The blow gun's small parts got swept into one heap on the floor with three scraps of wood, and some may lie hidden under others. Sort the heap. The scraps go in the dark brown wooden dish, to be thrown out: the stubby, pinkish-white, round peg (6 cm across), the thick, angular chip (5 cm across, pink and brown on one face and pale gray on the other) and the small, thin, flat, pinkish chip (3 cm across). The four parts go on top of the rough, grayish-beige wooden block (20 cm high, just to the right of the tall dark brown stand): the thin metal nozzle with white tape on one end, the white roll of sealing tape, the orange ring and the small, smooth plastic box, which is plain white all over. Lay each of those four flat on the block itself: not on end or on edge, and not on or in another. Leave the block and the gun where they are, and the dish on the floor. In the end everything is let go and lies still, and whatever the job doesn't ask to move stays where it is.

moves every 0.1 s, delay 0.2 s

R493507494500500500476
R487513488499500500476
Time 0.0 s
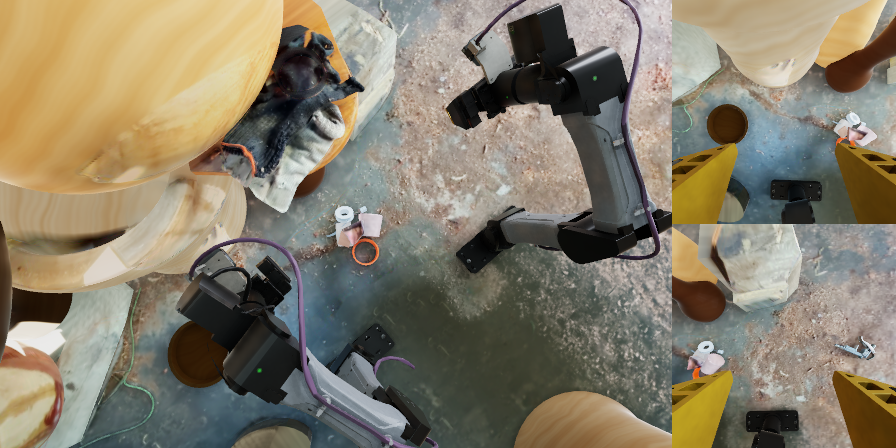C581 R563674339471589536578501563093 L457675248470589533574500567093

R474525477497499502487
R465529470498499505500
R459533465497500508500
R455534465496501510500
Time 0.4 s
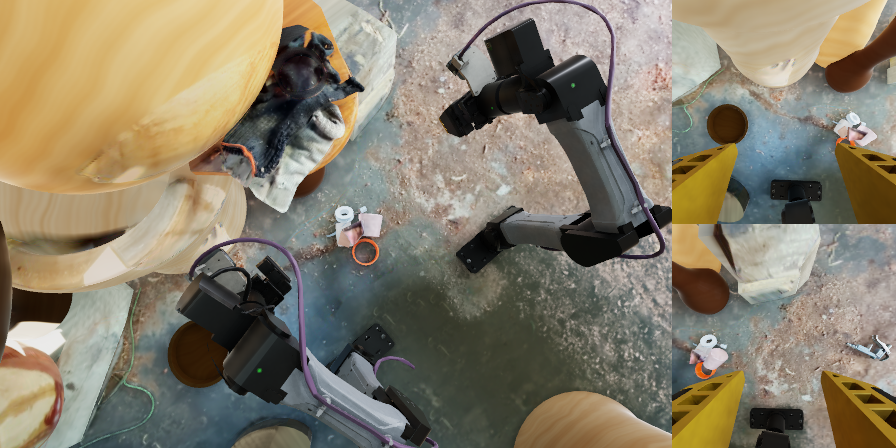C581 R556683332471591528574504567070 L457675248470589533574500567093

R452534468495503511500
R450535469494503512500
R449535468494503513500
R447534468493503514500
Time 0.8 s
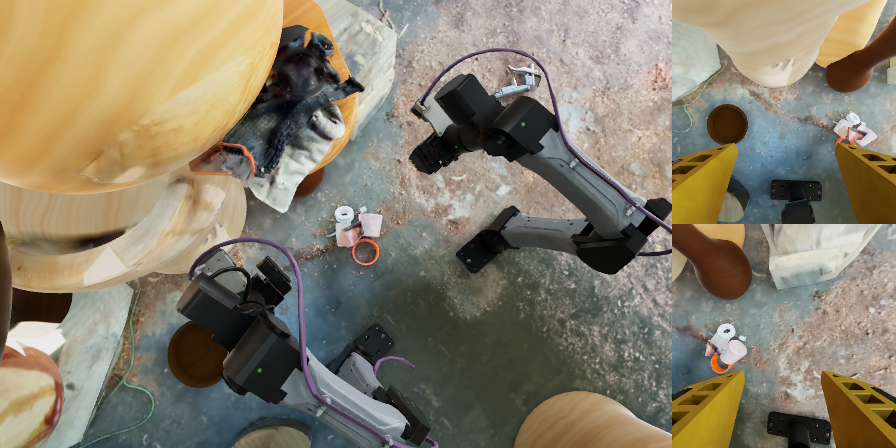C581 R543699317466592517570512571070 L457675248470589533574500567093

R444534467492502515500
R442535467491502515500
R441538467490501514500
R441538467490501513500
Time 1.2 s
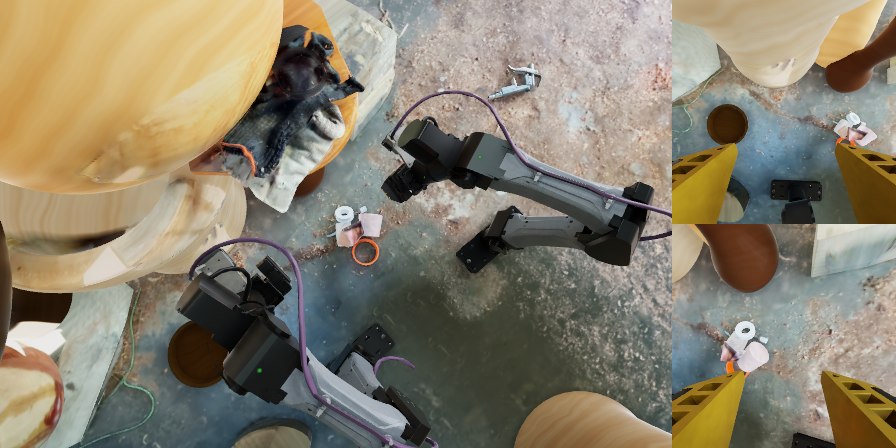C581 R529713305459591510567522571070 L457675248470589533574500567093

R445531473492501512500
R450526478494502511500
R460517485496503510500
R468513489497503508500
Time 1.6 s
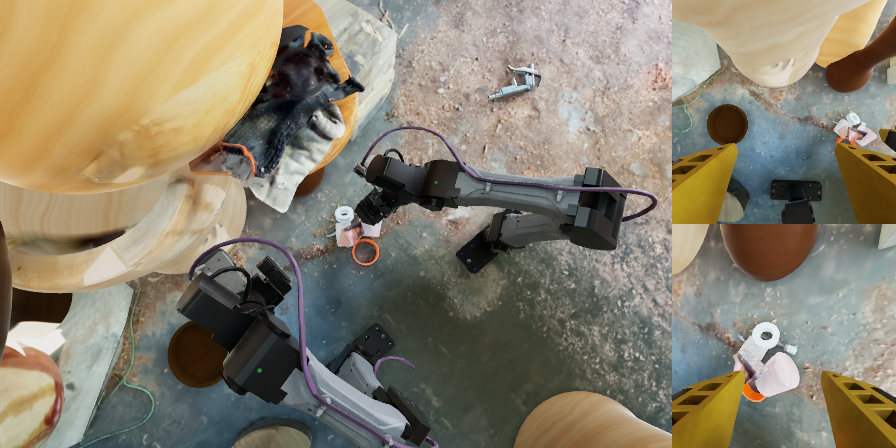C581 R514728295454589502564531570070 L457675248470589533574500567093

R479506494498502507500
R486502497499502505500
R492500498499501503500
R495500498
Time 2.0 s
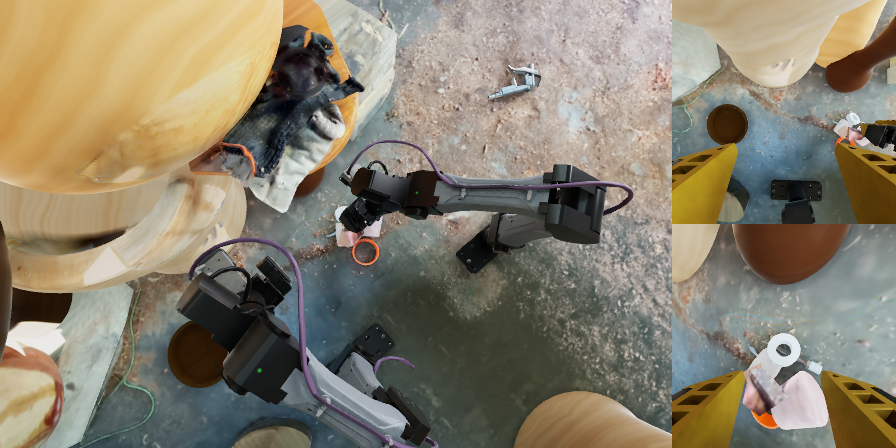C581 R509731293450587501564535569070 L457675248470589533574500567093

R496501497
R496501497
R497501498
R498500499
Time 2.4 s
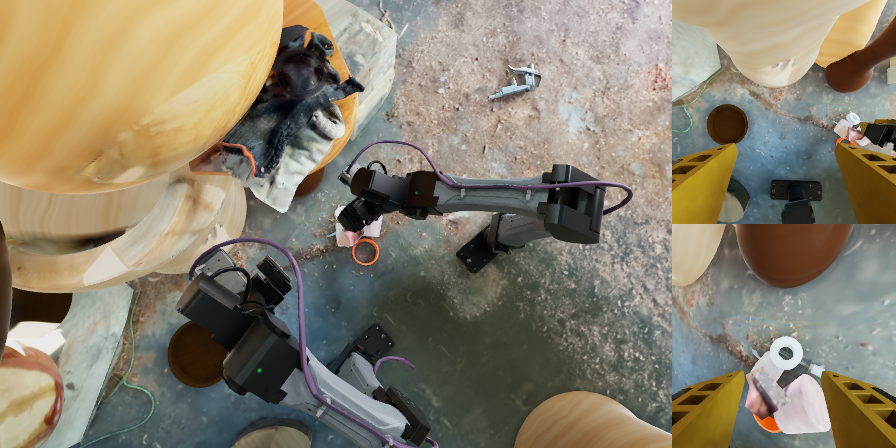C581 R508731293449586501564536568070 L457675248470589533574500567093

hold
hold
hold
R497506500
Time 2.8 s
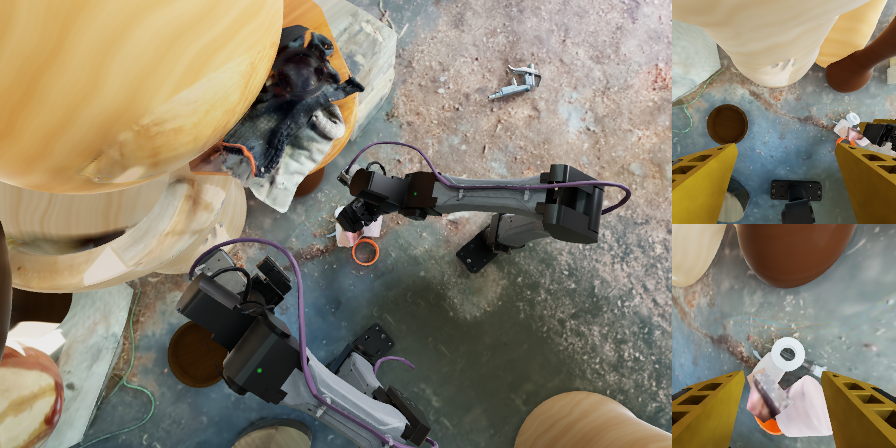C581 R508731293449586501564537568070 L457675248470589533574500567093

R494513500
R492520500499500498500
R491523501
R492521501
R492518501499500499500
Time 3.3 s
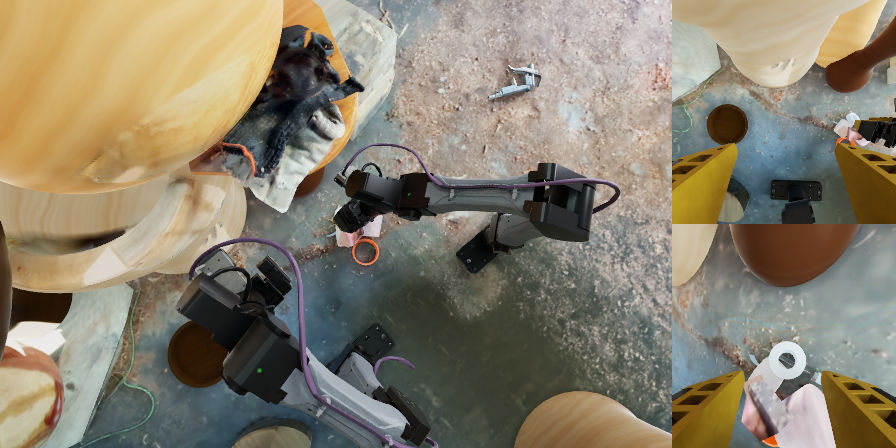C581 R506736293451587501565536567070 L457675248470589533574500567093

R493514500
R495513500
R495508500
R496505499
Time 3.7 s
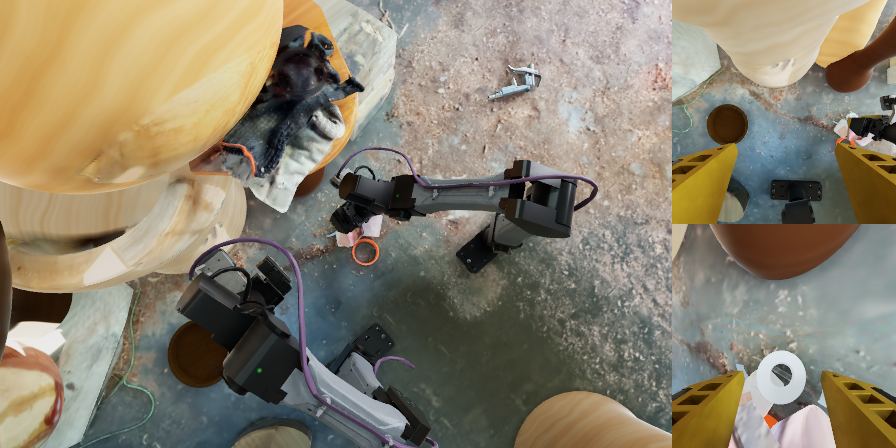C581 R504743294453588501565535567070 L457675248470589533574500567093

R498504499
R500503499
R501503499
R502503499
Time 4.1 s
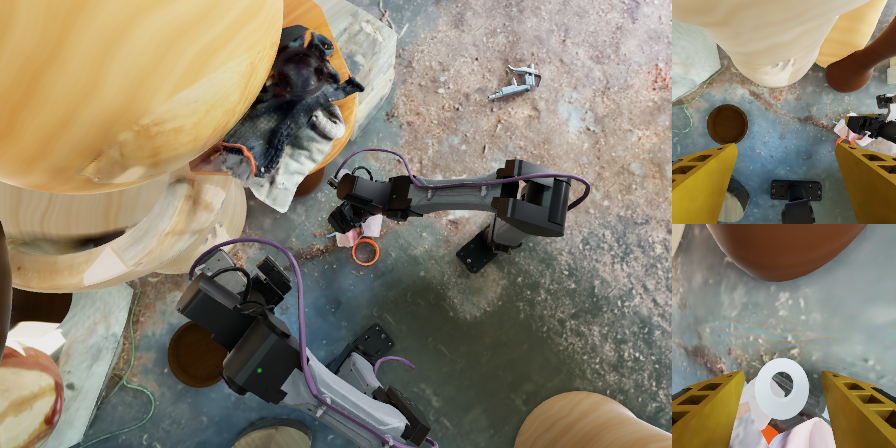C581 R503743294451587501565536567070 L457675248470589533574500567093

R502504498499500498463
R503504498499500498463
R502503498500500499480
R502503499500500499489
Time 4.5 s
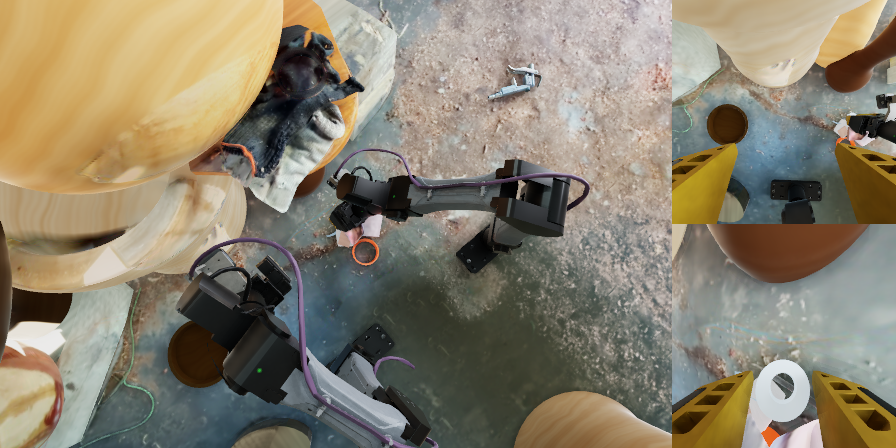C581 R502743294451587501565536567044 L457675248470589533574500567093

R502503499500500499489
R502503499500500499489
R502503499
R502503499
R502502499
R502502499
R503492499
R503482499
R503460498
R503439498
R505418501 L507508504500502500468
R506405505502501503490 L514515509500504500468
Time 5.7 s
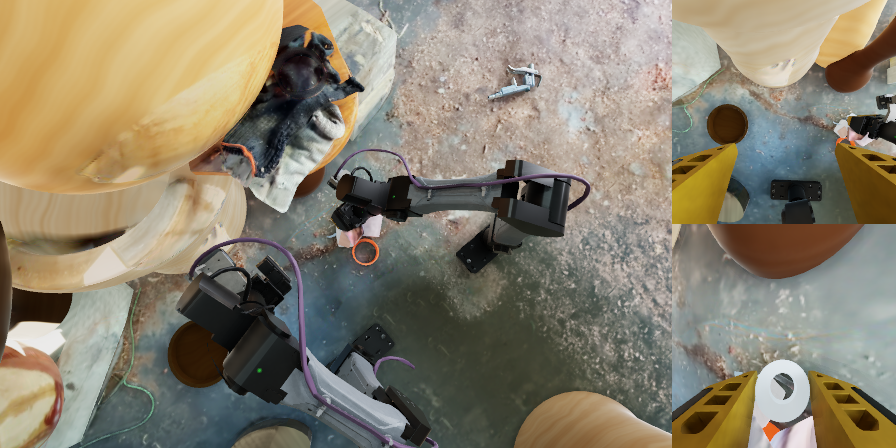C581 R504740292455589499566534567044 L457675248470589533574500567093

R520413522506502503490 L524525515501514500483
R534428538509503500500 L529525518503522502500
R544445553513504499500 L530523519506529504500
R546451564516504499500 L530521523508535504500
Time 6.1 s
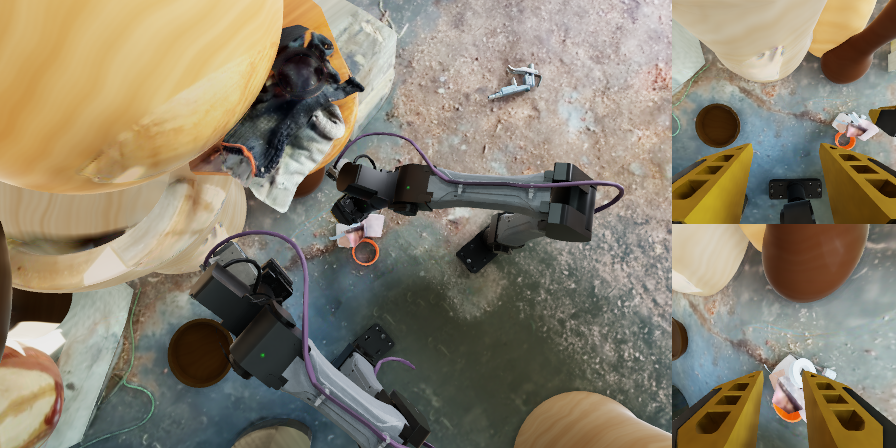C581 R504716295450587502565536567033 L462684250477592532580499560062

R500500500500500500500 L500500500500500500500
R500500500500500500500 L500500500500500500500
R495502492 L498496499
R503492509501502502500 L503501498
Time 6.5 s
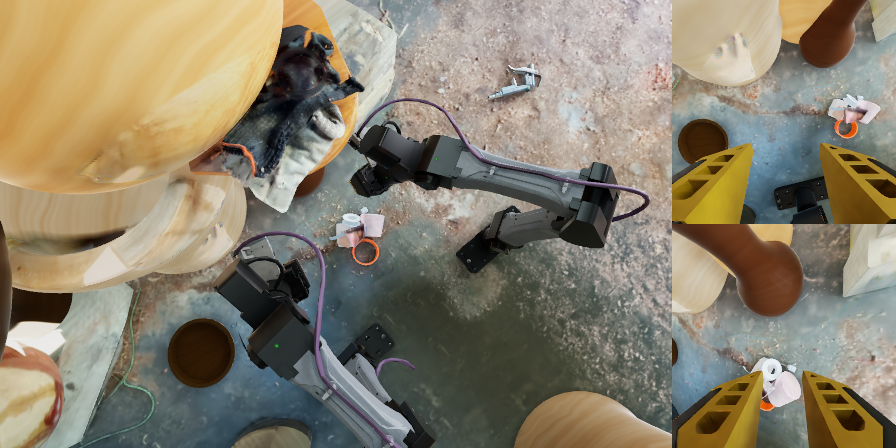C581 R510714303454589507568530567033 L467689253482591537589499546062

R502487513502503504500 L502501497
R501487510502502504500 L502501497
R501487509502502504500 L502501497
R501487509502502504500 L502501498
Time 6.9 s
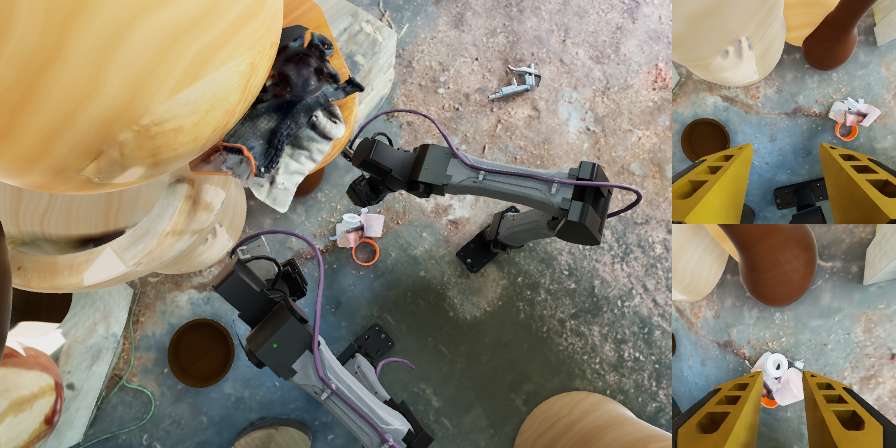C581 R511715302455589505568530567033 L467689253482591537589499546062

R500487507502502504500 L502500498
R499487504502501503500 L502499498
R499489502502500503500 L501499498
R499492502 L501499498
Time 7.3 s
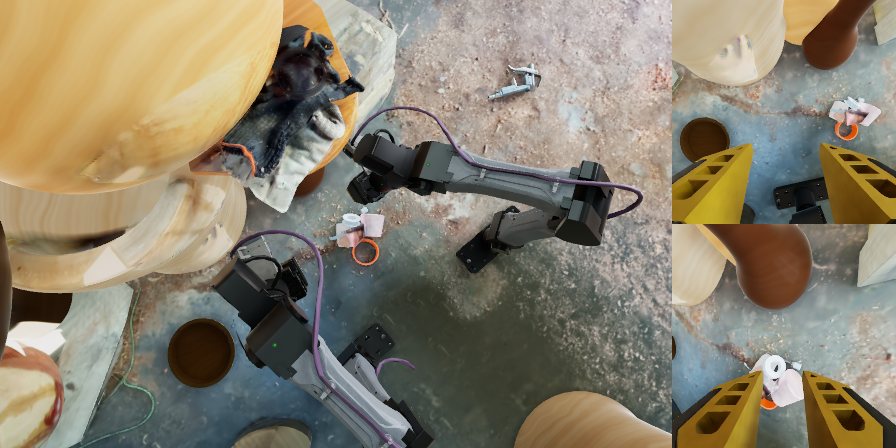C581 R511714304454589507569531566033 L467689253482591536589499546062

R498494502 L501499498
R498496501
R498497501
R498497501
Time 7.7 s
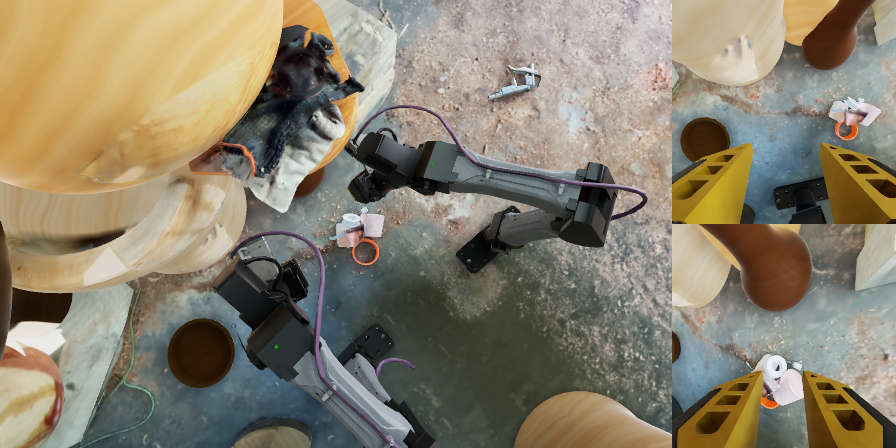C581 R512713304453588507569531565033 L467689253482591537589499546062

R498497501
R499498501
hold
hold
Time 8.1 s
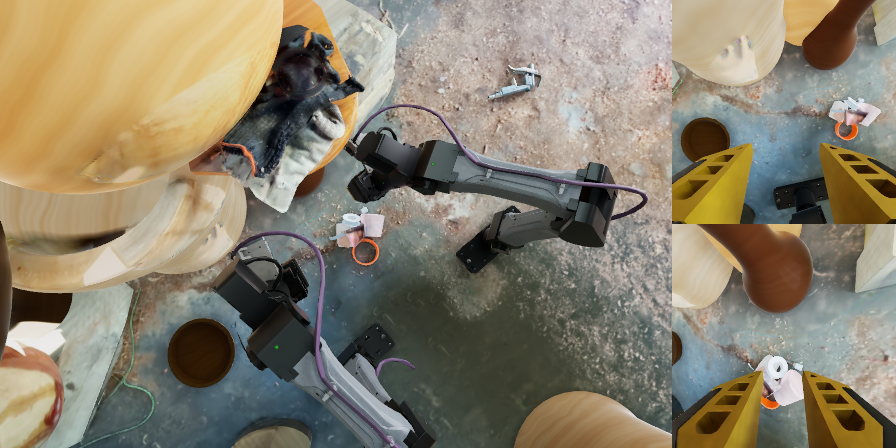C581 R511712305452587508568532566033 L467689253482591537589499546062

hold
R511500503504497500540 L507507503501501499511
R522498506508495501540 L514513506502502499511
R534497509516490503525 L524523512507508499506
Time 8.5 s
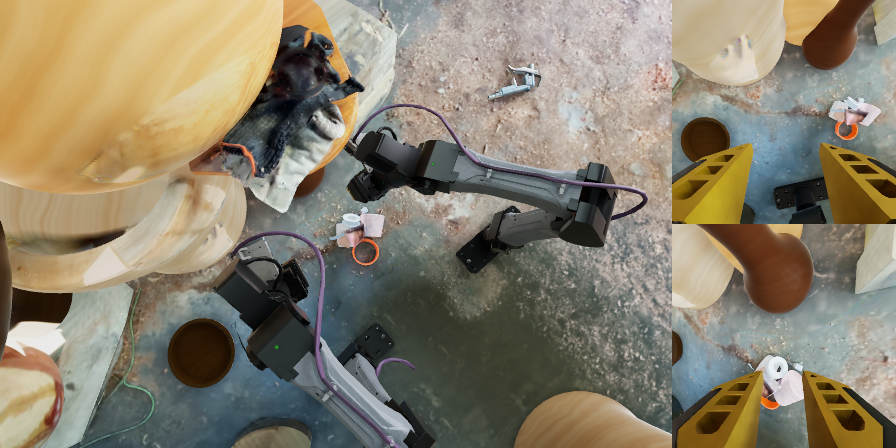C581 R512711305451587508567531567062 L468691252483592536589498546069

R542500510522485504500 L530526520513513500500
R543502511527482505500 L533528527519518499500
R540501513529480505500 L535526534524521498500
R536500514530479505500 L536525539527524497500
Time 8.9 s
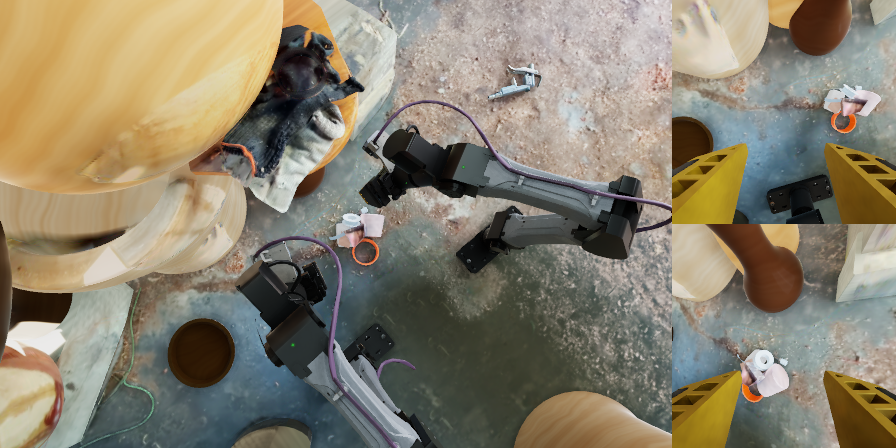C581 R524709307445582516558523578075 L478701252489591540592495538072

R534500514530479505500 L538524541529526498500
R526502510523482503500 L538520542529527498500
R519503505515485502500 L537515542530527499500
R506504500507488501500 L534510542529525499500
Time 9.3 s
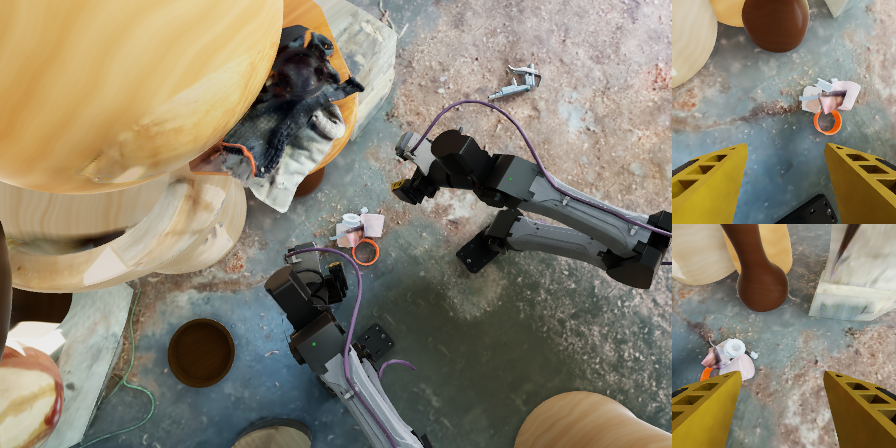C581 R539706313437571531544500590075 L492717259506582557597482515072

R499508496503491500500 L532507540528523500500
R495510493500493500500 L529503539525519500500
R496511493499495500500 L528501539522515501500
R496511494498496501500 L522498536517510501500
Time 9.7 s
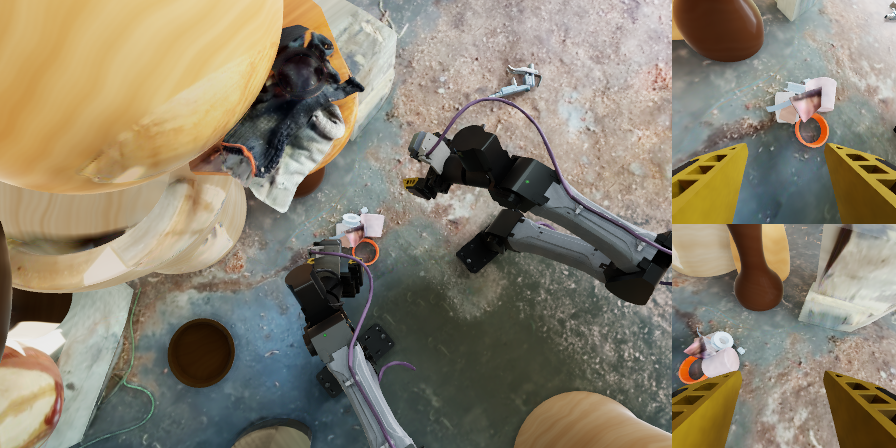C581 R540705314435569532539494592075 L501725265519572567598479495072

R496510494498497501500 L517497532513506500500
R496507495498497501500 L507493524510502500500
R496502498 L501491518508500500500
R497500499 L498492513507499500500
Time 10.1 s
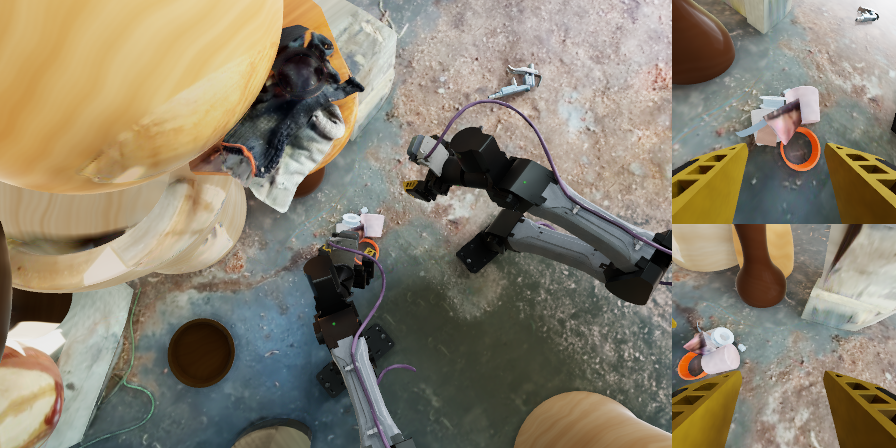C581 R540708313435570529537495593075 L508728272525566571597480484072

L499494510505500500500
L500496508504500501500
L500496507504501501500
L500497506
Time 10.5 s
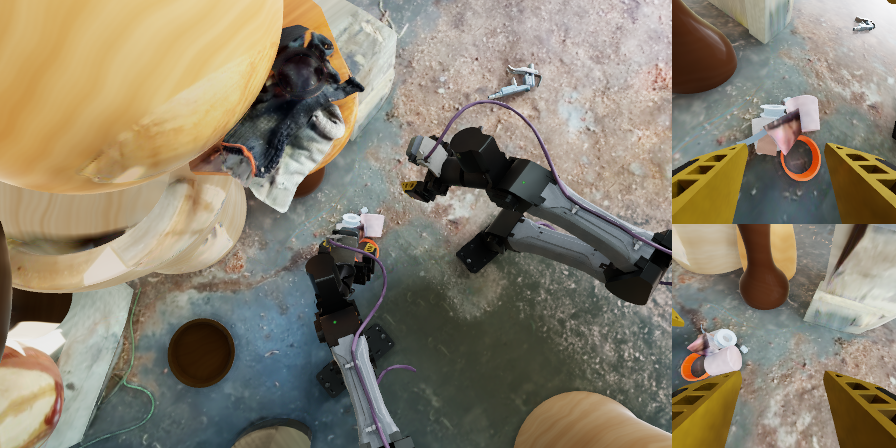C581 R539707313433569528536496593075 L508726274524564573597481485072

L500499504
L501500502
hold
hold
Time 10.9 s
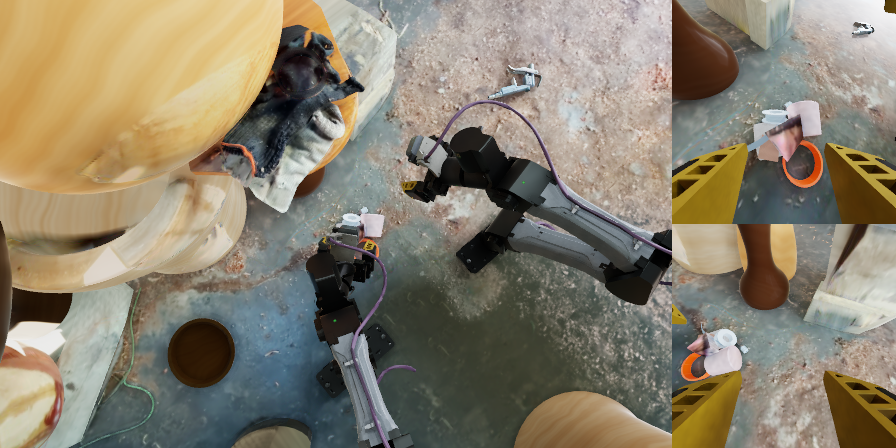C581 R539707313433569528536496593075 L507726275524562575597482484072

hold
hold
L503507504498501498500
L505514509497502497500
L506518512496502497500
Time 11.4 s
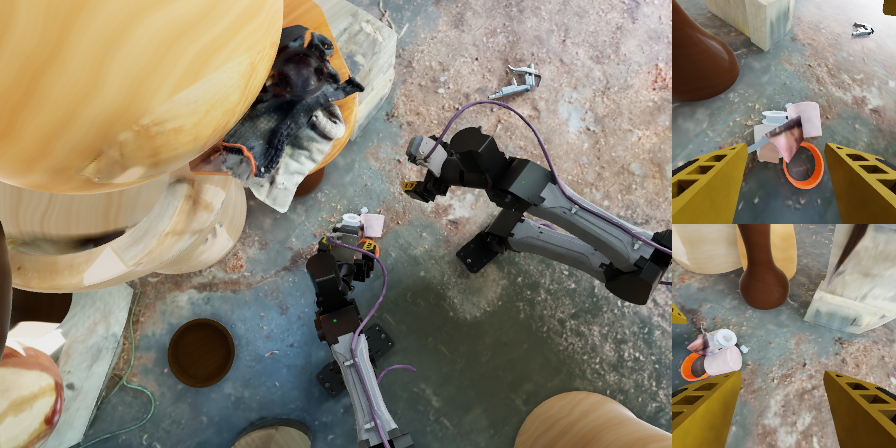C581 R539707313434569528536496593075 L507726275524562575597482484072

L506516513498502497500
L504509512500502498500
L502507511
L502504509
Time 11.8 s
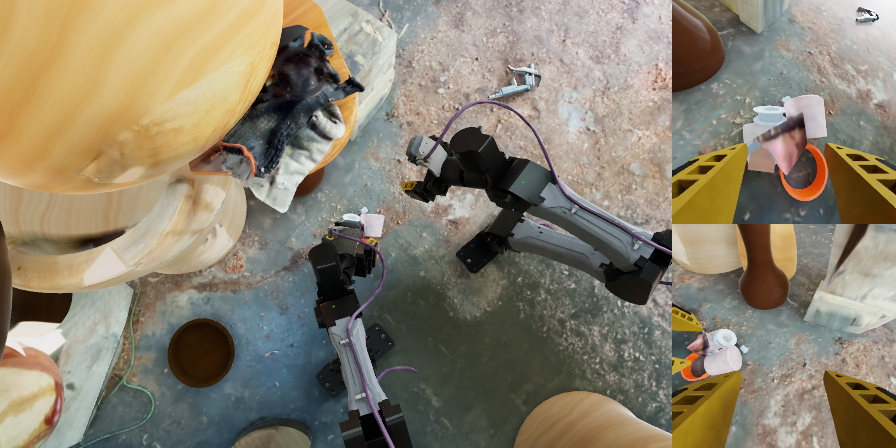C581 R539707313434569528536496593075 L510734278528566570596478482072

L503502507501501499500
L502501505
L501501504
L500499503
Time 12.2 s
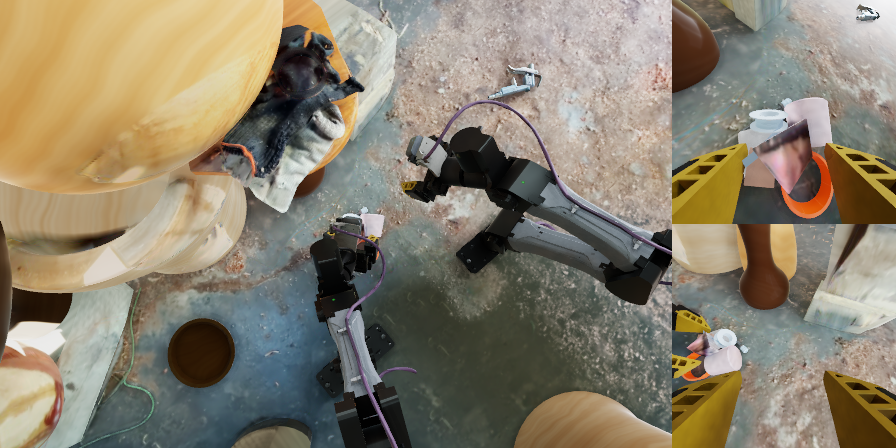C581 R539707313434569528536496593075 L510736280529566570596477481072

L500499502
L500498502500500499465
L500499502500500499465
L500499501500500499481
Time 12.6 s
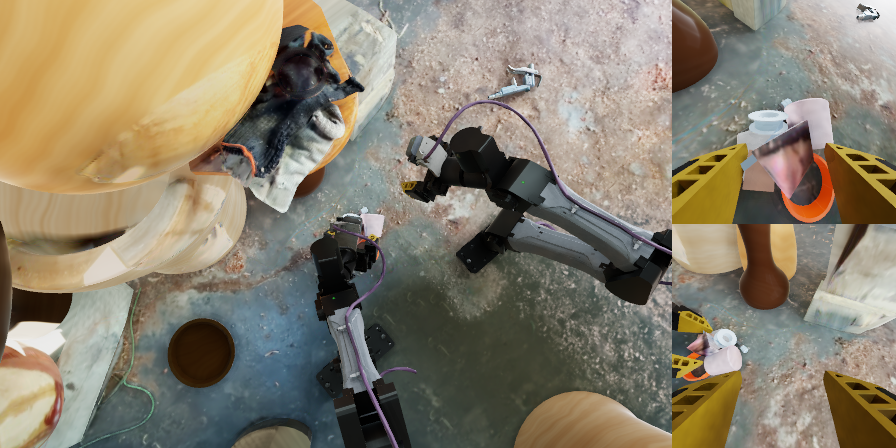C581 R539707313434569528536496593075 L510736280529565570596477481056

L500498501500500499486
L500498501500500500486
L500498501500500500486
L500498501
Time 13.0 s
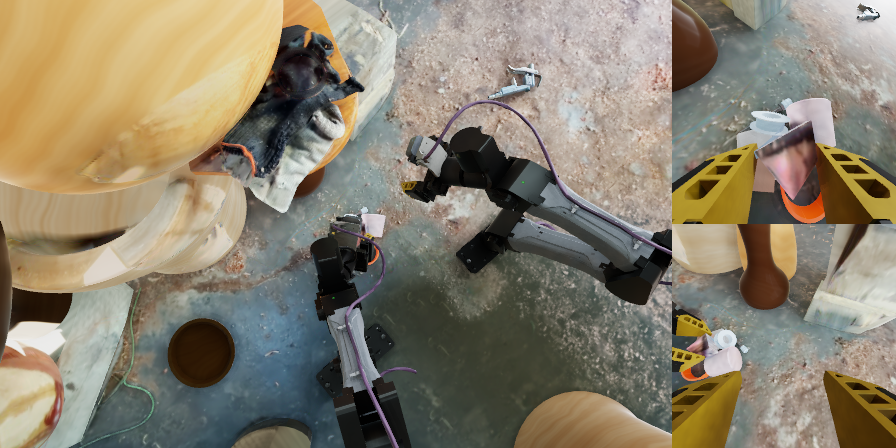C581 R539707313434569528536496593075 L510736280530565570595477481051

L500498501
L500498501
L500498501
L500488501
L500477501
L496463498
L493453494
L480461479499499501490
L469475466496498501490
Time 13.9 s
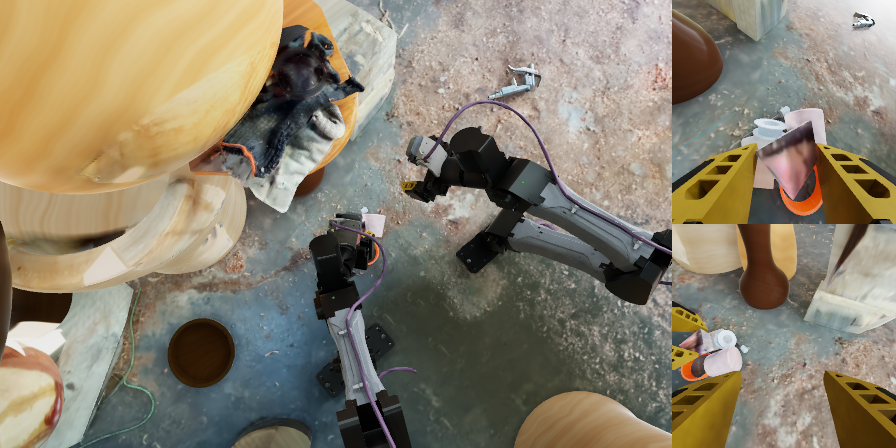C581 R539707313434569528536496593075 L510726282529564571595477481051

R497503492500502500500 L460493452493497503490
R494506483 L460500447492498504490
R491509475501506502500 L460503445493499505490
R490505476502512505500 L460504446494500506490
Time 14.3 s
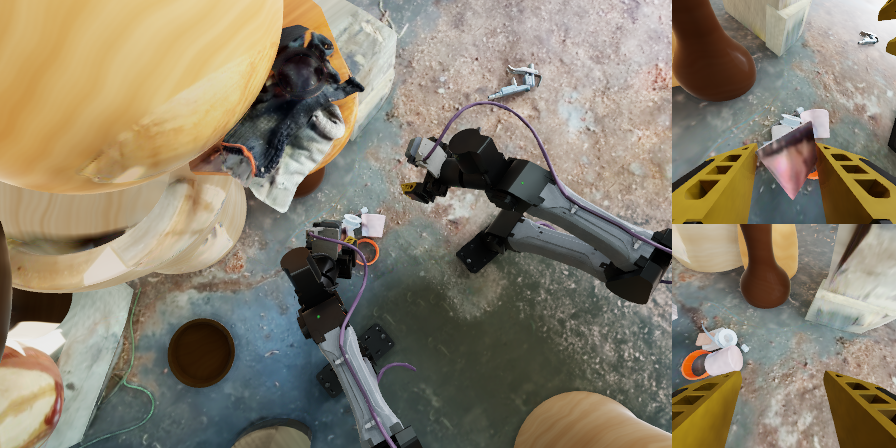C581 R538710310435571526533496594075 L494719272520566572597479493051

R489501480503517508500 L461505446495501507490
R487497486503521510500 L461508447494502507490
R486496489503524511500 L461509448494503506490
R486496489503525512500 L461508449495503506490
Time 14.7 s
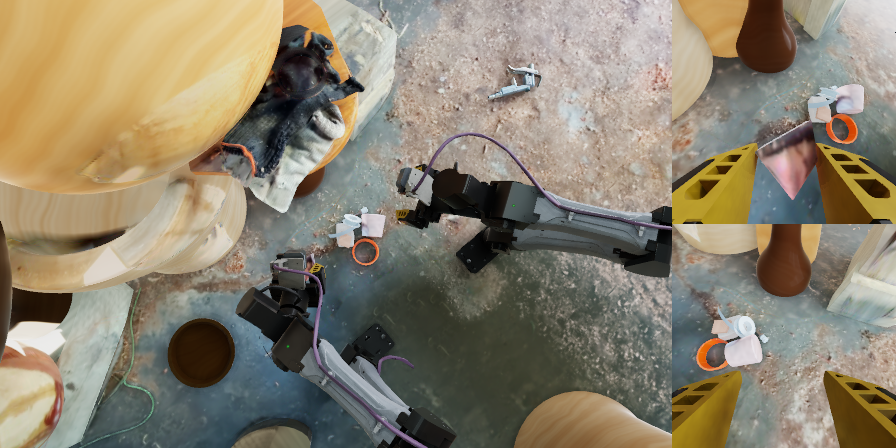C581 R536716297437572528534494594075 L475720255507572569599485506051

R485499487503526512500 L460507450496503506490
R485502485503527512500 L461507451496502506490
R484502483503528513500 L460506453496502506490
R482500481503528515500 L459507453496501506490
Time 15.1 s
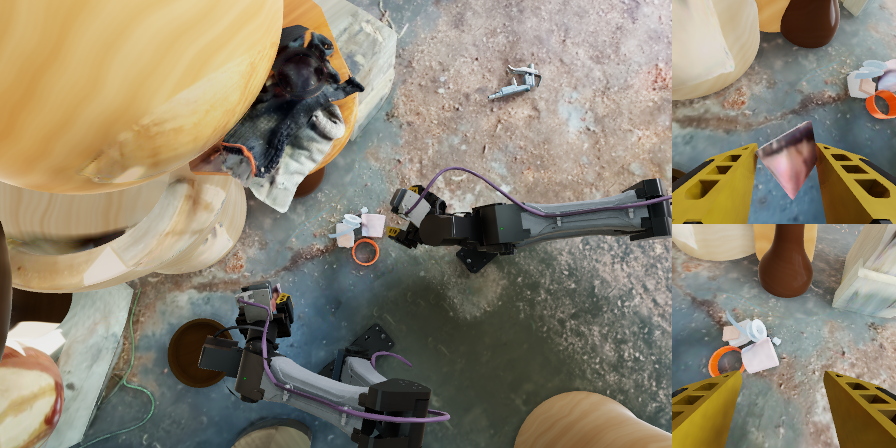C581 R532719288439570538547492588075 L457723238497576565599493514051

R479495479503528518500 L457509452495500506490
R476491478502527520500 L457511451494498505490
R478495478502526518500 L459514452494498503490
R482501480503525516500 L459515453494498503490
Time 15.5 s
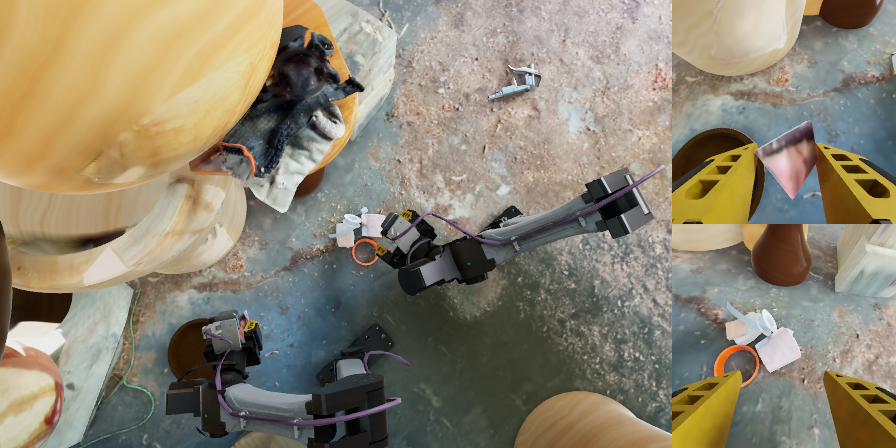C581 R528726277445566552562490578075 L439724222486577563598501520051

R484507482504521513500 L466519460495500502490
R485511485504518511500 L472522466496501501490
R488509492504513509500 L485524478497503499490
R490506496503508508500 L493524485498503499490
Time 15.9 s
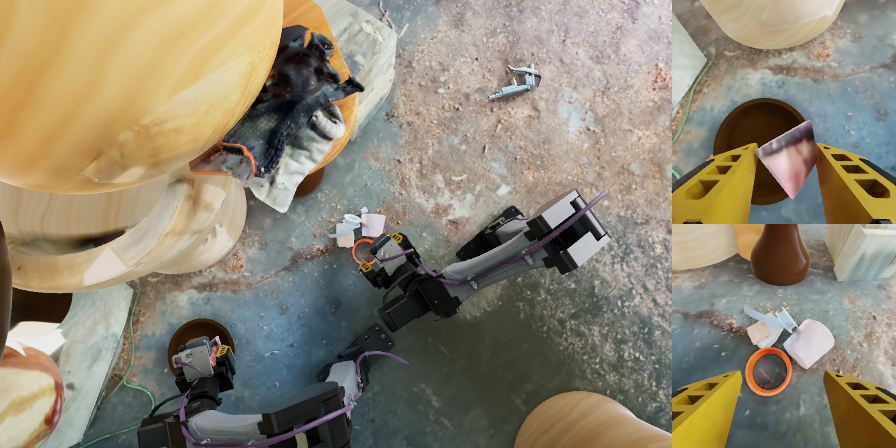C581 R522733268451562562576495565075 L425729209481578559597506525051

R494498500504505507500 L501517492498503499490
R494493501504503506500 L504511494498502499490
R494491500504502506500 L506507495498502498490
R494490500504502505500 L507507496499502497490
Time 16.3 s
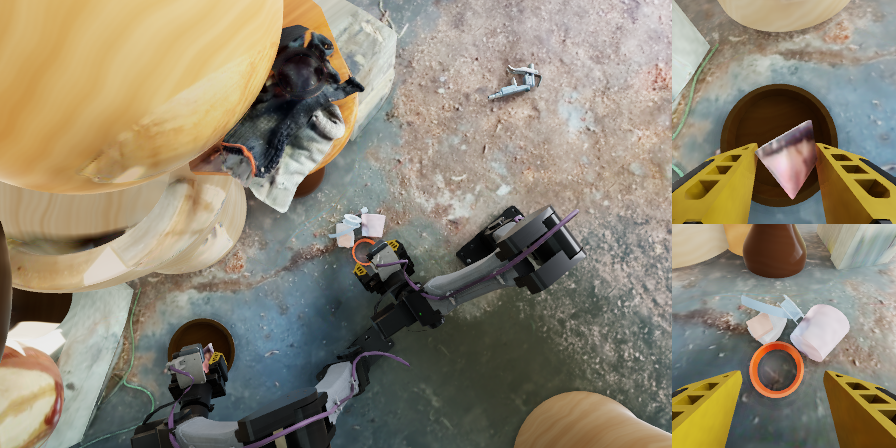C581 R521737267453560565580497560075 L421733207480579559597507523051

R494490500504501505500 L508507496499501497490
R494491500504501504500 L508507496499501497490
R496492500504501503500 L508507497499501496490
R498495501503501502500 L507506499500501496490
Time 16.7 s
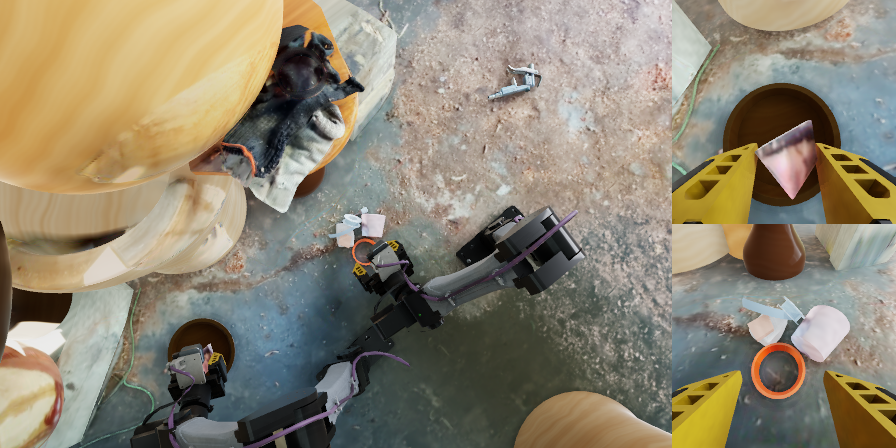C581 R520735267452559565580499560075 L421733206480579558597508523051

R501497502 L507505501500501496490
R503499503 L506502501
R502500502 L504500501
R502501501 L503499501
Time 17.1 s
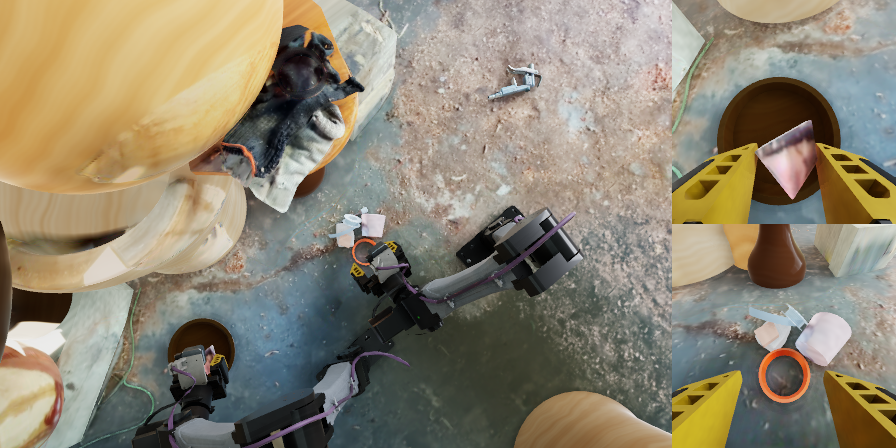C581 R519734267451556567581500559075 L422735205482580558597506522051

L502499501
hold
hold
hold
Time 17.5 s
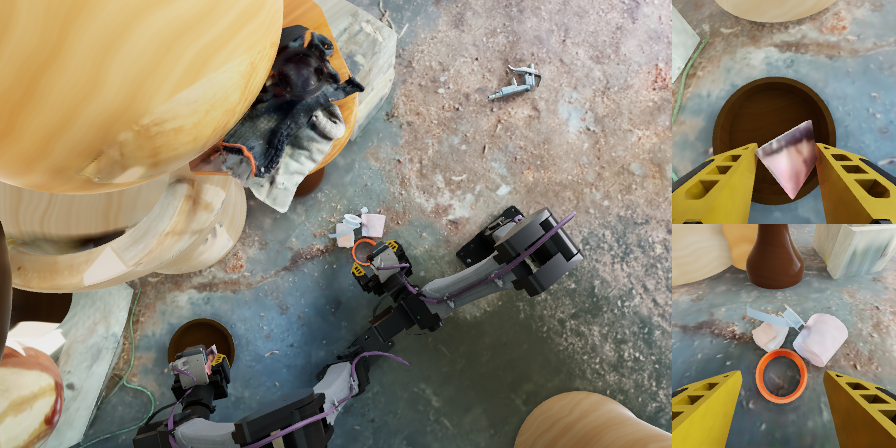C581 R519734267451556567581499559075 L423735205483580558598505521051

hold
R498509502500501499500 L499507499501499499490
R496518504500503499500 L499515497501499498490
R494524506499504499500 L499519496
R491524506498504501500 L498521496501500497490
R490519506497505504500 L497517497
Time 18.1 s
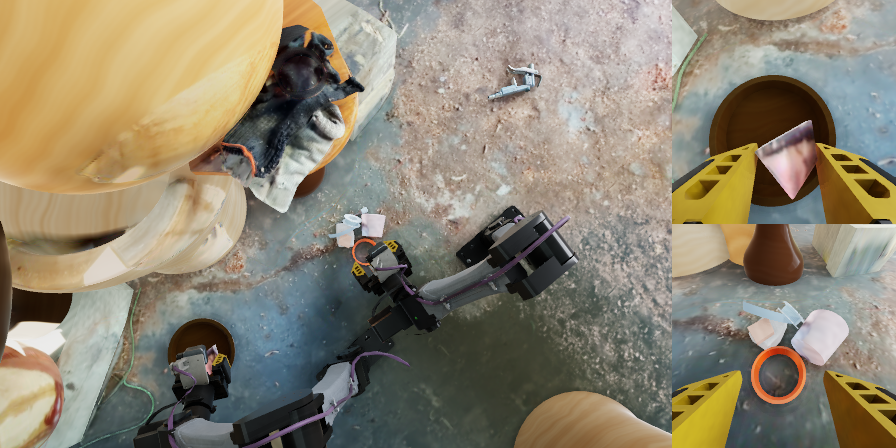C581 R520739268454556569581493559075 L424737205485580558597502522051

R490517505496504504500 L496514497
R493514504497504503500 L495508497
R494511503497503503500 L495506497
R495507502496503503500 L495505498
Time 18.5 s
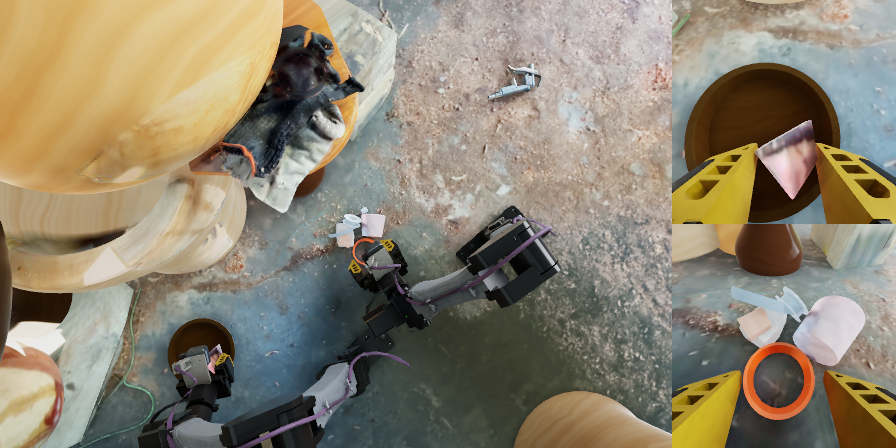C581 R518744270456555571582493556075 L424741205488580559598498522051

R494505502496502504500 L495505498
R495504502496502503500 L496505498500500502514
R496504501497502503500 L496505498500500502511
R497504502497502502483 L497504499500500501509
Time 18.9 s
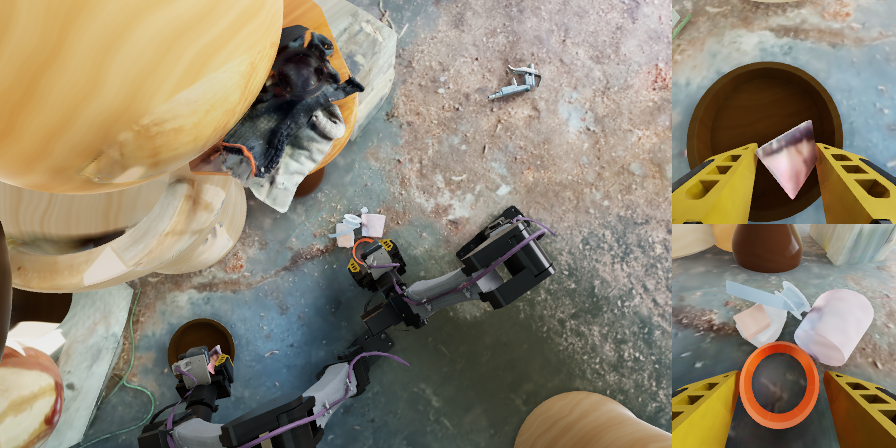C581 R518745270456555571583495555075 L424741204487580559598499522053

R497504502497502502483 L498502500
R497503501498501502490
R499503500
R500503500
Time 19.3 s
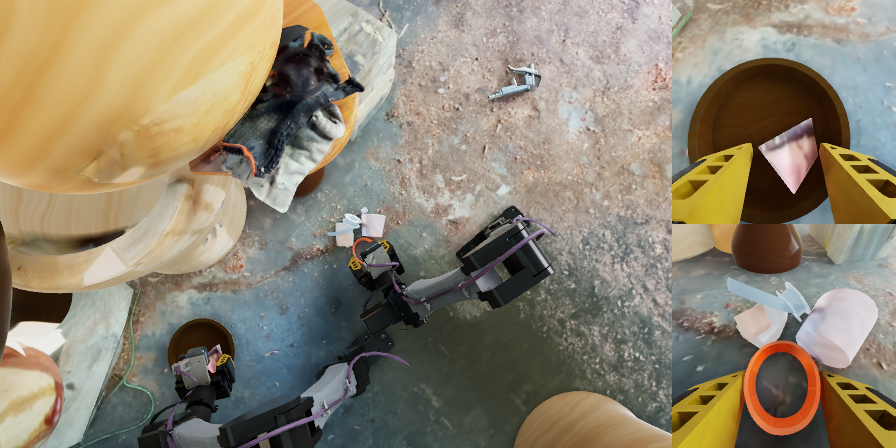C581 R517745270456555571584497555062 L423742204486580559598500522062

R500503500
R501503500499500499507 L501490497
R502503500 L502480494
R502493500 L514466500500498499500
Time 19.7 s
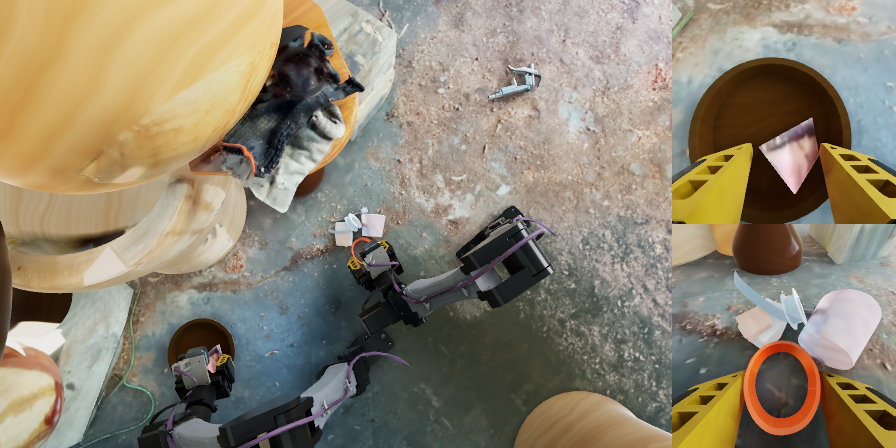C581 R517745270455555571584498555062 L423742204486580559598501522062

R502483500 L525453507500497499500
R501462500 L541453523499492497500
R501441500 L554460535499487494500
R502423510 L559475543499481490513
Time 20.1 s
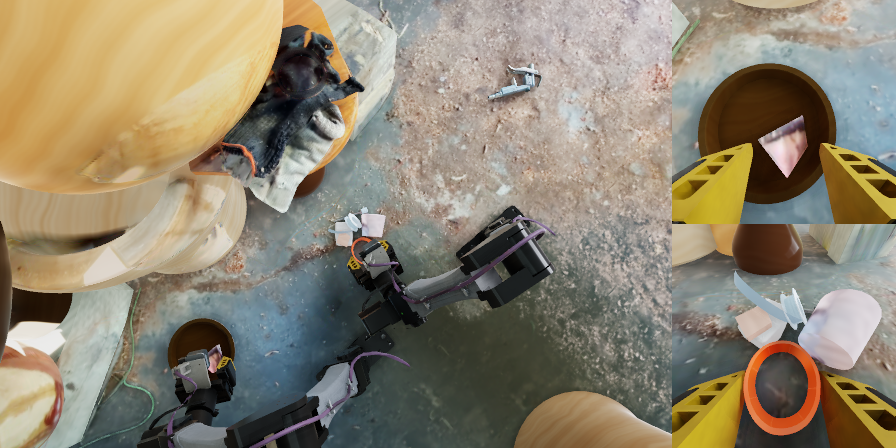C581 R517744270456556570584497554062 L427734204484580558597502524062

R505416521 L554484544498478488513
R513426544504499496500 L544489538497475489508
R517437557506497494500 L537490534497474491500
R519448565506495493500 L533492531497473492500
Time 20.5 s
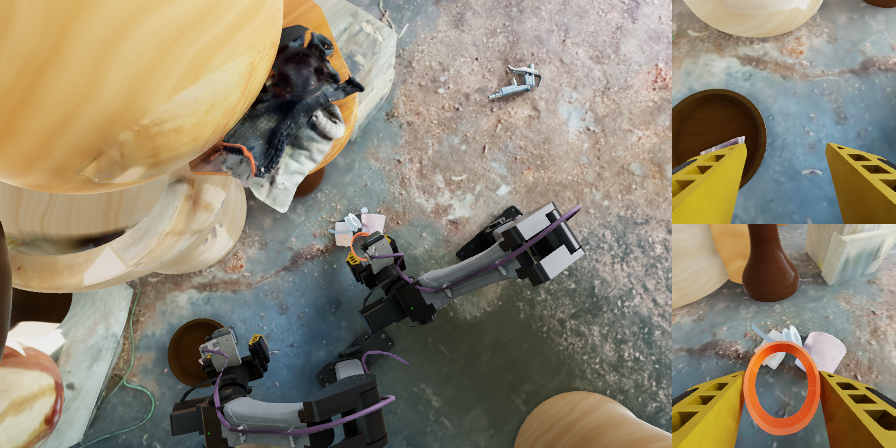C581 R516723275455557569585505552062 L447728219485582555593493536075

R521458566506492492500 L531493529498473492500
R516464563505490494500 L529494527498473493500
R510465559505489496500 L526494525498473494500
R507465557504488497500 L524494523498474494500
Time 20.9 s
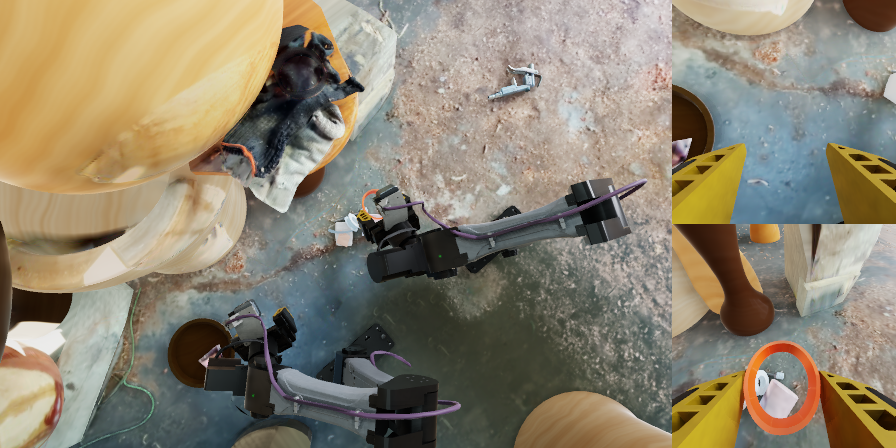C581 R523710299460557572587500549062 L461726231484585550584486552075

R504464556504487498500 L522494522498473495500
R503464555504486499500 L521494521499473495500
R502463554504485501500 L521495520499473496500
R498458553504484502500 L519494520499473497500
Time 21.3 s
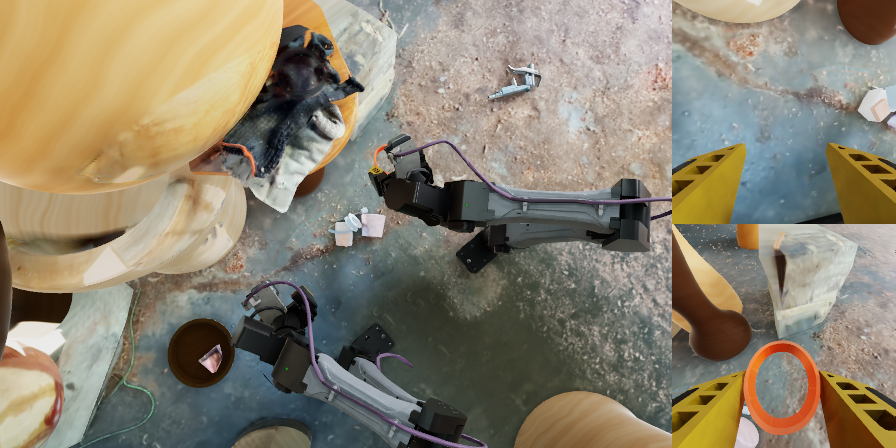C581 R530703325463560571587495549062 L473726242485589543574481564075

R494450554505484505500 L519493520499472497500
R487444557506484507500 L518492521500472498500
R483449559506484506500 L517490523500471498500
R477455560506484505500 L517487526501470498500
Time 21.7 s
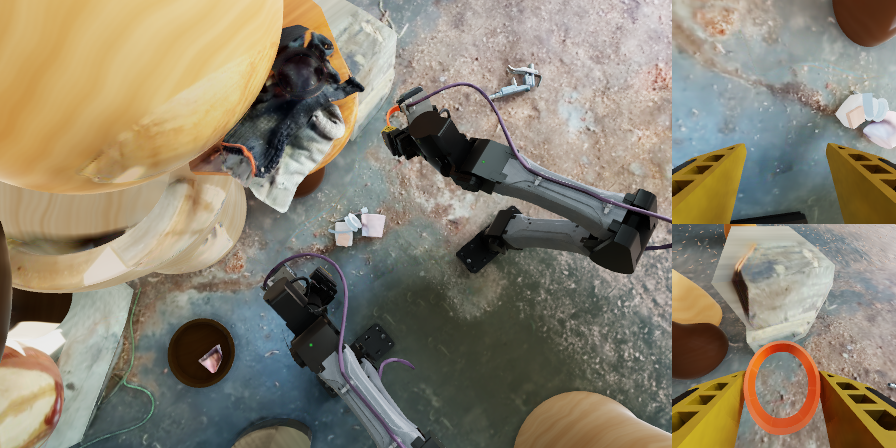C581 R534697343462561569586495552062 L484726249486592538565480573075

R473456560507485505500 L518483530502470499500
R463458559508486506500 L521482533502469499500
R456460558508487506500 L523483534503469498500
R447467553508488506500 L526483538503467497500
